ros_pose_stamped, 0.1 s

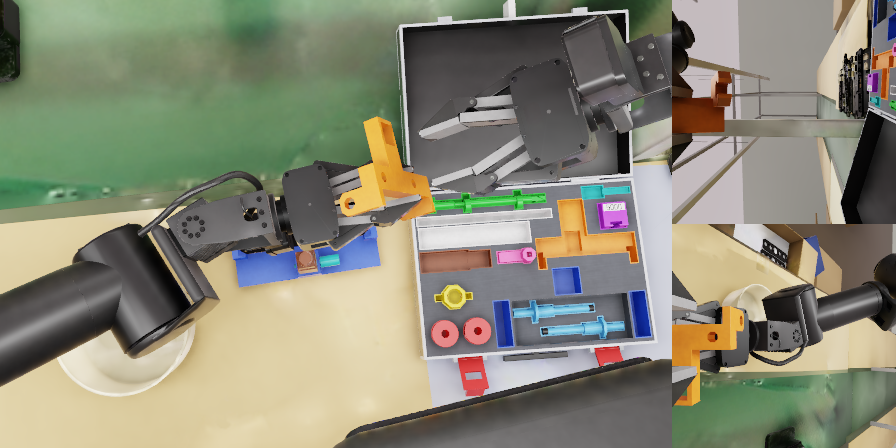R 310 -75 369, 0 86 -51, 100 0 0, 39. L 309 -49 267, 1 -100 0, 100 1 0, 24. Camera 190 50 904, 15 -3 -99, -22 -98 0
right_pose: {position: {x: 0.3103, y: -0.0751, z: 0.3693}, orientation: {x: -0.614, y: -0.614, z: -0.349, w: 0.353}}
right_gripper: {position: 0.0392}
left_pose: {position: {x: 0.3092, y: -0.0486, z: 0.2671}, orientation: {x: 0.497, y: 0.504, z: -0.499, w: 0.501}}
left_gripper: {position: 0.0240}

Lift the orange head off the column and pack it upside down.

right_pose: {position: {x: 0.3101, y: -0.0680, z: 0.3638}, orientation: {x: -0.614, y: -0.614, z: -0.350, w: 0.352}}
right_gripper: {position: 0.0396}
left_gripper: {position: 0.0000}
